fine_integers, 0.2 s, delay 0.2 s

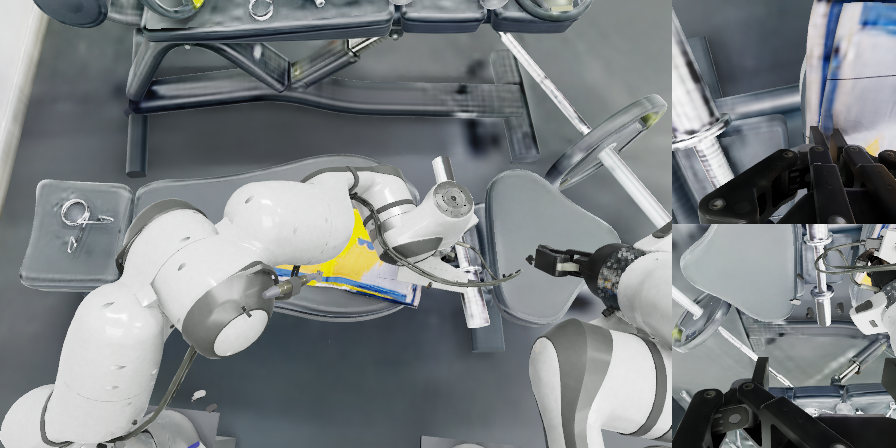R 347 -353 401, 49 0 -87, -4 100 -2, 88. L 438 -181 18, 0 0 -100, 8 100 0, 9. Camera 72 -17 1126, 37 2 -93, 10 -99 1
34686,-35331,40095,-530,26342,-117,8816,43777,-18143,1839,1323,31349,4,910

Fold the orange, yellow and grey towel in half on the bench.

34686,-35332,40097,-531,26342,-118,8880,44010,-14221,10759,1498,31379,-2636,0
